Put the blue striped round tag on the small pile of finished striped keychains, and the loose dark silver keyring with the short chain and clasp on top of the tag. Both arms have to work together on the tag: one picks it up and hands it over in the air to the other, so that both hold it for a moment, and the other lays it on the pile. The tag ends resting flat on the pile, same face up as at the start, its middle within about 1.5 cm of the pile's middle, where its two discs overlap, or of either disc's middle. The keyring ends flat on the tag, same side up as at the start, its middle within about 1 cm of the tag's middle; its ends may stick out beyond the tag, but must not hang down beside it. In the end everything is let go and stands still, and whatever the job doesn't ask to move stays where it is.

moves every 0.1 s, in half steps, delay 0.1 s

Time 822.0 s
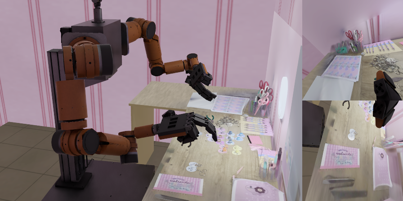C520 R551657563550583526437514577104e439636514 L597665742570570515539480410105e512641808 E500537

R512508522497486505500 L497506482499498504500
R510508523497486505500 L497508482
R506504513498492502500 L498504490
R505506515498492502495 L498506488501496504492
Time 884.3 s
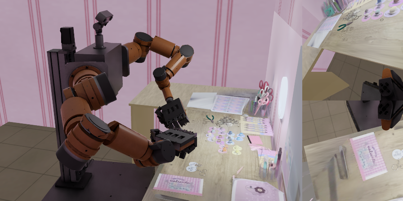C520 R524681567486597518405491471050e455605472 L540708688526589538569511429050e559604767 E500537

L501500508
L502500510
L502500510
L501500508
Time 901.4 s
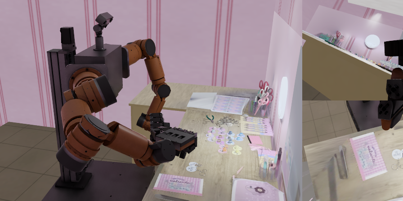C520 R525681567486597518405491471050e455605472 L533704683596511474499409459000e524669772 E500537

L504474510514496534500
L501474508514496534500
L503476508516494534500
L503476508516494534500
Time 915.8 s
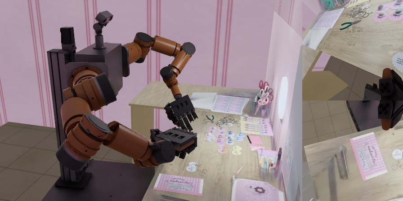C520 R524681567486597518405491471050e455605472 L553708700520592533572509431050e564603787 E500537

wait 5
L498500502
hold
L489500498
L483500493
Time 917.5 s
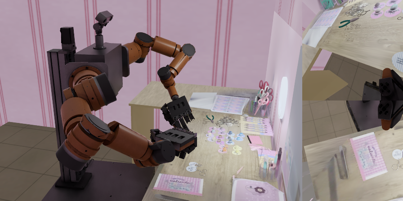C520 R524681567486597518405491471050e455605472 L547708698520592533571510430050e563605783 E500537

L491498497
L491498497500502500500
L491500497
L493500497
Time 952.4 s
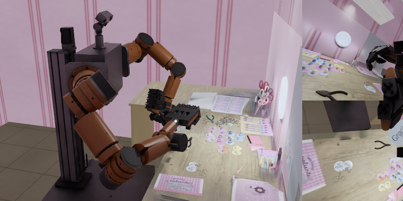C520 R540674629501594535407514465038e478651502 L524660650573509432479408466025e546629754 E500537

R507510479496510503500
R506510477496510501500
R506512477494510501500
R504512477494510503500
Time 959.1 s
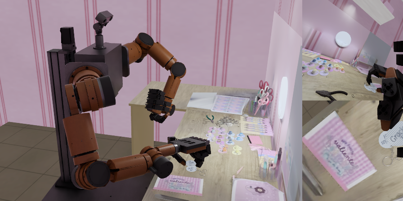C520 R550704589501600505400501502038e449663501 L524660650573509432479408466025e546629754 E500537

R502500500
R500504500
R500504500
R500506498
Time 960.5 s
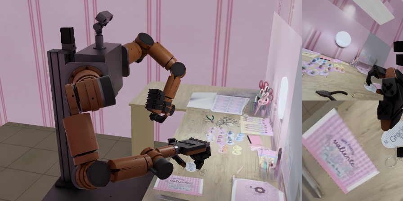C520 R550707589501600505400500502038e449663501 L524660650573509432479408466025e546629754 E500537

R498498498500500498513
R498498498500500498515
R496498499500500500510
hold
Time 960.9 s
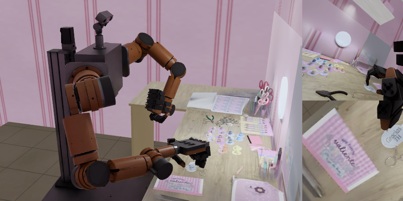C520 R550706588501600505400501502061e449663501 L524660650573509432479408466025e546629754 E500537

hold
R500488500
R500476500
R500470500
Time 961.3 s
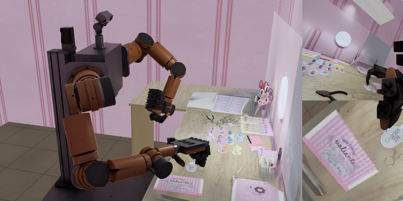C520 R549704588501600504400501502062e448663501 L524660650573509432479408466025e546629754 E500537

R500482500
R498484502 L510502509502498502500
R497480505500498502500 L517504515507498503500
R495476505502496502500 L521504517509498505500
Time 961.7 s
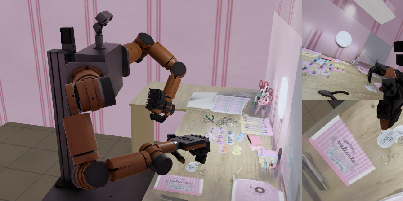C520 R549700589501600505400501502062e448663501 L525660651573511433480409464025e547628755 E500537

R495476505 L523504518509498505500
R495478505500496502500 L521504519507498503500
R497478505 L519504517507498503500
R495482507502496502495 L519504517509498503505
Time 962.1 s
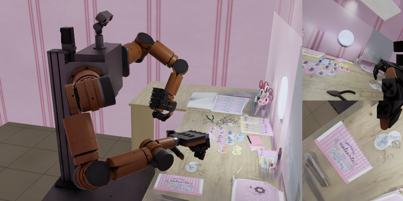C520 R548695590499600506400499499062e450661499 L529661655574517435484411458025e551624758 E500537

R490486512504494501495 L521504517509498503505
R488490512502492502500 L523504516507498503500e517490532
R488490512503492504500 L521504519507498503500e518492534
R489488510502492502500 L524504520509496503500
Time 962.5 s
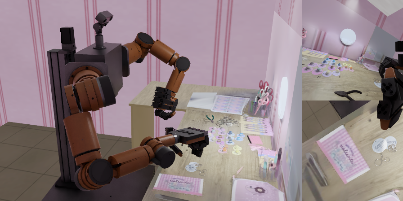C520 R546693592497600508400498494057e453658496 L534662658574522437486413453030e554621763 E500537

R489488510502492502500 L523504518509498503500
R488488512503494504500 L521504517507498503500
R491490510502494502500 L516502513507498503500
R491492510504494501494 L517504515507498503500e514492532
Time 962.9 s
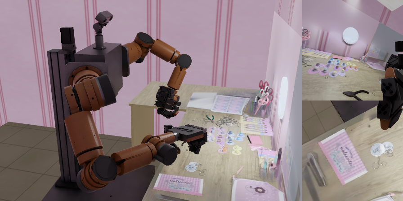C520 R543690595495599510401496489057e457653492 L538663662575528440489415448030e557618767 E500537

R489492510502494502494 L521504517507498503500e515492538
R488492512502492502500 L523504518509498505500
R488490512503492504500 L523504518509498503500
R489492510503494504500 L523504518507498503500
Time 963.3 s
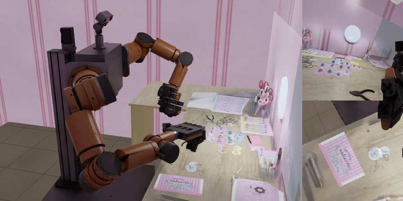C520 R541688598493599513401495484050e461648489 L542664665575533442492418443030e559615773 E500537

R490490512502492502500 L521504519507498503500
R489490510502492502500 L521504519509498503500e511490539
R491492508502494502500 L519502515509498503500e511496541
R491494508502496502500 L521502517507496503505
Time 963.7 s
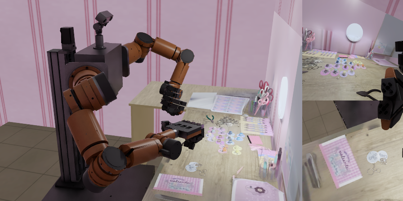C520 R539686600490598515403493479050e466642487 L546665669574538445494422438030e561612778 E500537

R493494507502496502500 L521504517507498503505
R493494507502494502500e517478495 L521504519507498503500
R493494507 L521504519509498503500
R493494507500496500500 L521504519509498503500e506492537
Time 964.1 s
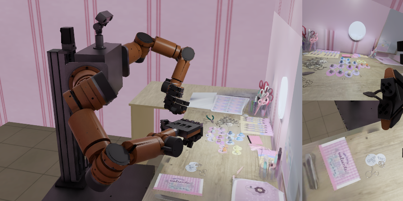C520 R537685602488598516403492475050e469638486 L551666673574543449497425434035e562609783 E500537

R491494510502494502500e520476497 L523504518507498503500e505496542
R493494507502494502500e520474497 L523506518507496505500
R495496505 L519504515507498503500
L519502515506498501500
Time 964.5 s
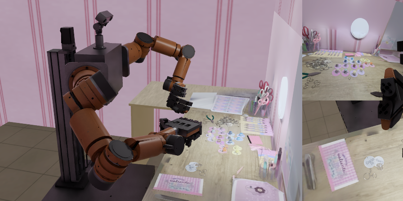C520 R535684603486598517404491472051e472635486 L555667676574548452500429430035e563607790 E500537

L521504517508498501500e501490532
L521504519509498503500e502492536
L524504520507498505500
L521504519507498505500
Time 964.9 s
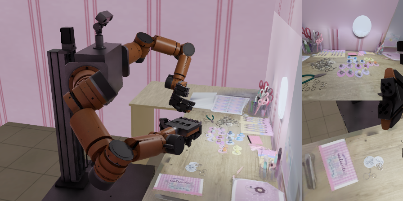C520 R535684603486598517405492471051e472635486 L559668680573552456503433425035e564604795 E500537

L521504517509498503500
L521504517509498503500
L519502515506498501500e499498533
L519502515506498501506e498502537
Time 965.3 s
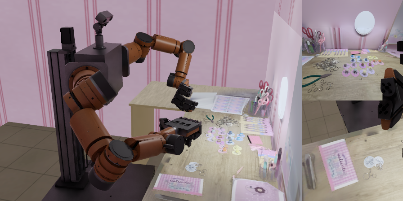C520 R535684603486598517405492471051e472635486 L563669684573556460505438422035e564601798 E500537

L523504518507496503506
L523504518509498503500
L521504519509498503500
L521502519507498503500
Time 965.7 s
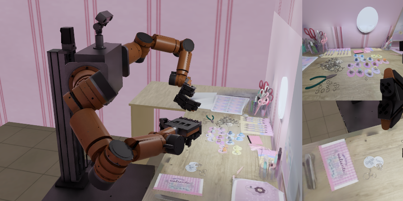C520 R535684603486598517405492471051e472635486 L568670687572560465508443418041e564599803 E500537

L521504517507498503500e498494525
L523504516509498503500e496496525
L519504517507498503500
L519502517507498503500
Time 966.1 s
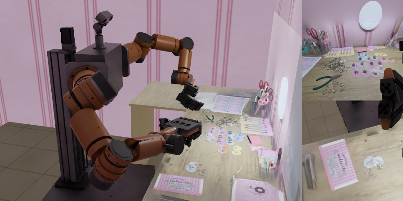C520 R535684603486598517405492471051e472635486 L572671691571564469510448415041e563597807 E500537

L521504517509498503500
L521504517508498501500
L521504517507498503500
L521504519507498503500
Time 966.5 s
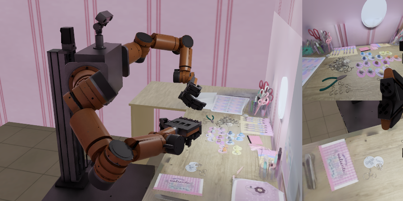C520 R535684603486598517405492471051e472635486 L576672695569567474513453413041e563594809 E500537

L521504519509498503500e497494517
L523504518509498503500e497496519
L521502515506498501500
L519502515507498503510
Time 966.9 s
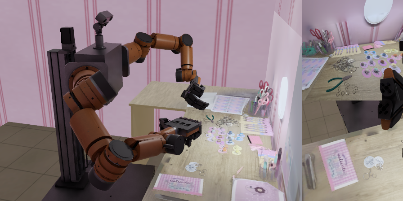C520 R535684603486598517405492471050e472635486 L581673698568570479515459410041e562592812 E500537

L519504517507498503510
L521504517507498503500
L521504517509498503500
L523504518508498501500
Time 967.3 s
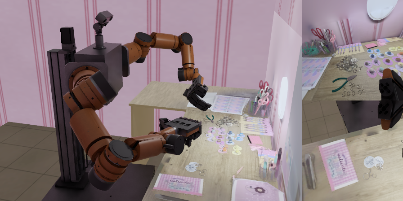C520 R535684603486598517405492471050e472635486 L585674702566573484518464408051e561590813 E500537

L523504518507498503500e498498512
L521504517507498503500e498500512
L519504515506498501500
L519504515509498503500
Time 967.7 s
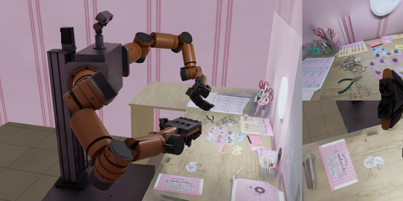C520 R535684603486598517405492471050e472635486 L589675706565575489520470407051e561589814 E500537

L521506517509498503500
L521506517509498503500
L521506517509498503500
L521506517509498503500
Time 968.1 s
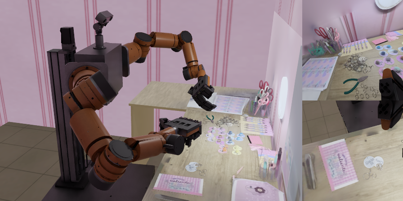C520 R535684603486598517405492471050e472635486 L594677710563577495522477405051e561588814 E500537

L521506517509498503500e501502504
L521506517509498503500e501504504
L514506512
L512508508504500501500
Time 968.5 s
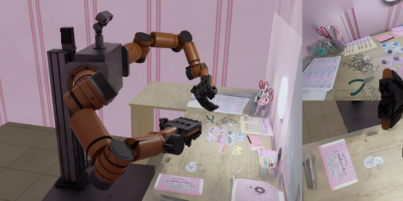C520 R535684603486598517405492471050e472635486 L598678713561579501524483404051e561587814 E500537

L514514512509498505500
L518514513511498504500
L518514513511498502500
L519514515509498503500
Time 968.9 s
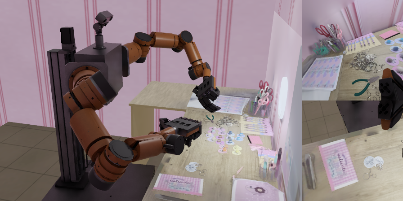C520 R535684603486598517405492471050e472635486 L601681716559581507526490404051e561587811 E500537

L519514515509498505500
L512510510507498503500
L509512507506498501500e502510498
L509520507509498503500e503514493
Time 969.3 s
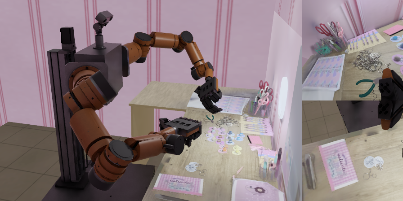C520 R535684603486598517405492471050e472635486 L604684718557581513527496404051e562588809 E500537

L509520507509498503500
L509516507509498503500
L507514505507500503500
L507514505505500503500
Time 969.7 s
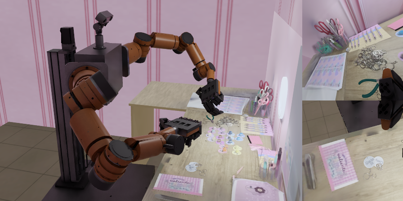C520 R535684603486598517405492471050e472635486 L606688720554582519529503404051e562589807 E500537

L507514505507498503500
L505512503506498501500
L504508501
L503508504502500502500
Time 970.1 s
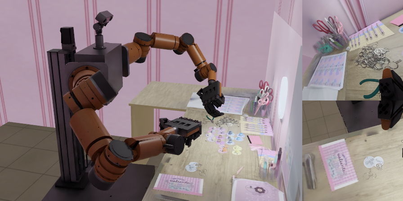C520 R535684603486598517405492471050e472635486 L607690721553582523530507405051e563590804 E500537

L503508504505500503500
L505508503
L504506501502500500500e502508500
L502508502502498502500
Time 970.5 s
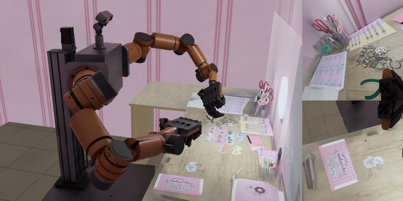C520 R535684603486598517405492471050e472635486 L608692722552582525530510405051e563591802 E500537

L502506502
L502506502502500502500
L500504502
L500504502502500500500
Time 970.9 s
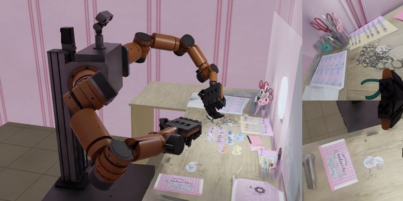C520 R535684604486598517405492471050e472635486 L608693722551582526530512405050e563593802 E500537

L502504502
L502504502502500502500
L500504502
L502504500502500500500
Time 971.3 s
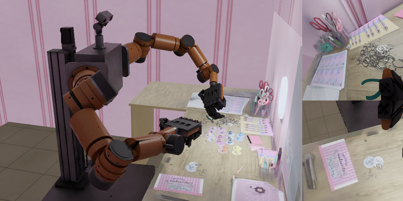C520 R535684604486598517405492471050e472635486 L609694723550582528530513406050e564593801 E500537

L502504500
L502504502502500500500
L500504502
L500504502502500502500
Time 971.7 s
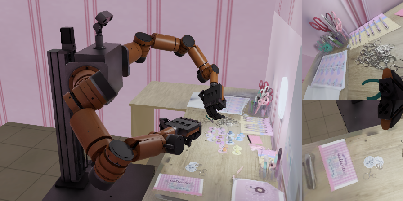C520 R535684604486598517405492471050e472635486 L609695723550581529531514406050e564593800 E500537

L502504502
hold
hold
hold
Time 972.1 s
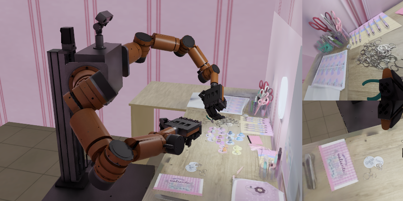C520 R535684604486598517405492471050e472635486 L609696723550582530531516406050e564594799 E500537

hold
L500508500
L500516502
L500520502
L502518502
L502512502
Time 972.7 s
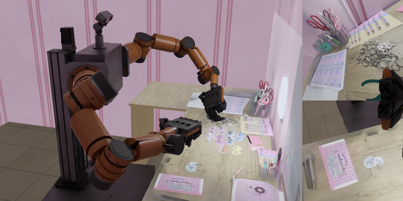C520 R535684604486598517405492471050e472635486 L610699723550582530530516406050e564596799 E500537

L500510502
L500512502
L500512502
L500510502
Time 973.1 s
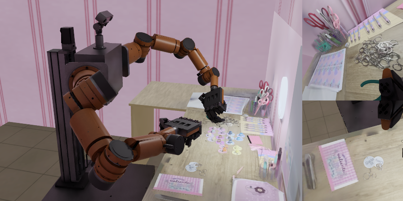C520 R535684604486598517405492471050e472635486 L610701724550582530530516406050e564598798 E500537

L502510502
L502510500
L500508500
L500506502502498500500
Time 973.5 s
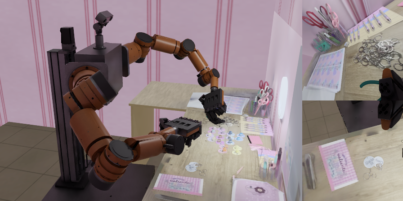C520 R535684604486598517405492471050e472635486 L610703724550582530530516406050e564599797 E500537

L500506502
L500504500
L500506500
L500506500
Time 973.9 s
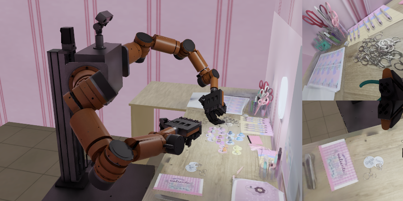C520 R535684604486598517405492471050e472635486 L610704724550581531531516406050e564600797 E500537

L500506500
L500504500
L500504500
hold
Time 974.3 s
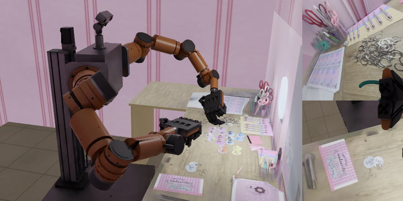C520 R535684604486598517405492471050e472635486 L610705724550581531531516406050e564601797 E500537

L500504500
L500506500
L500506500
L500506500
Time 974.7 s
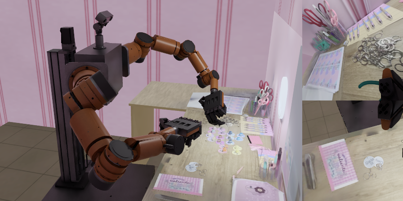C520 R535684604486598517405492471050e472635486 L610706724550581531531516406050e564601797 E500537

L500506500
hold
hold
hold
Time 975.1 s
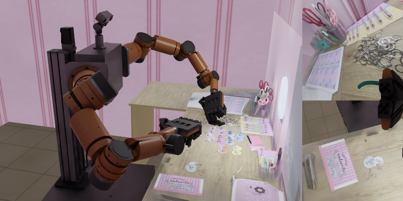C520 R535684604486598517405492471050e472635486 L610707724550581531531516406050e564602797 E500537

hold
L498500502498502500500
hold
L498502498500490500500
L495502493500478500500
L490498491500470500500
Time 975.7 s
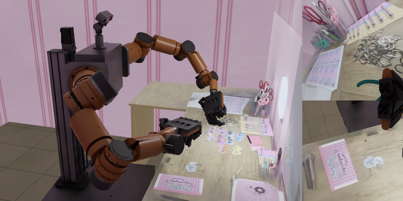C520 R535684604486598517405492471050e472635486 L610707724548581533536515408050e564602798 E500537

L488498492500468500500
L488500492498468502500e499488518
L488500492498468502500e499498516
L487500492500468502500
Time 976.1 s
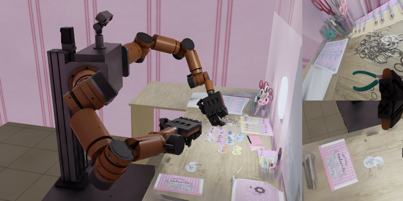C520 R535684604486598517405492471050e472635486 L609707722540581543557515419050e564599803 E500537

L482500491499468504500
L480502489499478506500e501456447
L485500492500478502500e499448433
L491496495500478500500
